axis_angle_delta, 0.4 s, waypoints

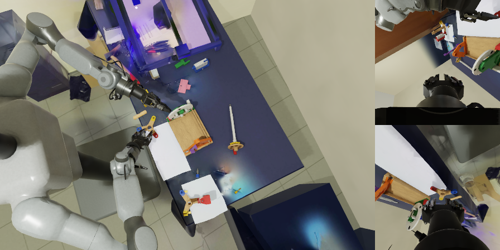R 377 46 62, 47 54 -70, -82 57 -11, 42. L 505 29 317, 63 -75 -20, 30 47 -83, 22. Camera 461 -308 1344, 9 23 -97, 93 -36 0

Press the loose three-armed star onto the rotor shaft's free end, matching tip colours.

right position: 0.8 2.7 -1.8; rotation: 0.44 0.56 -0.71 8.8; gripper: 4.2
left position: 0.0 0.0 0.0; rotation: -0.56 -0.59 -0.58 0.1
